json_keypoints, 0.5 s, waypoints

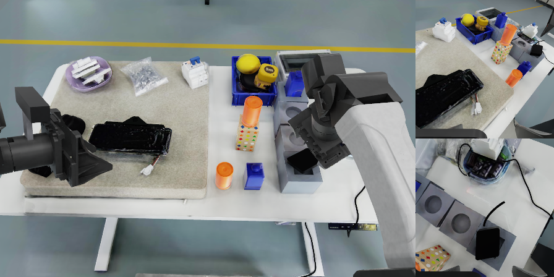R 418 -219 183, 34 -36 -87, -85 -51 -13, 74. L 350 234 218, 56 -68 -48, -66 -71 24, 74. Camera 89 -2 687, 57 2 -82, 5 -100 0
{"right": {"points": [376.6, -175.9, 287.4, 457.6, -194.5, 188.9, 377.7, -242.5, 177.0]}, "left": {"points": [283.0, 316.1, 274.8, 318.6, 201.0, 229.0, 380.7, 267.5, 206.2]}}

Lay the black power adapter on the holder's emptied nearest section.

{"done": true}
